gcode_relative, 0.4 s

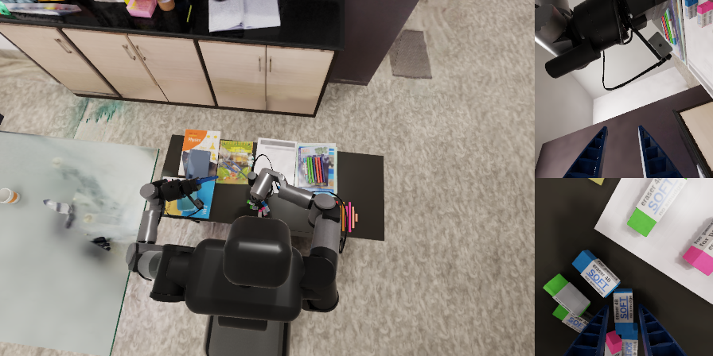R 327 -6 23, -4 5 -100, 55 -83 -6, 29. L 368 208 219, 37 -93 1, 36 13 -92, 29. Camera 63 -47 1266, 30 2 -95, 10 -100 1

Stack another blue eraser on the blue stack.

T1 G91 G1 X-0.1 Y0.6 Z0.5 A0.2 B0.0 C-0.2 S8.8
T2 G91 G1 X0.0 Y0.0 Z0.0 A0.0 B0.0 C0.0 S29.8
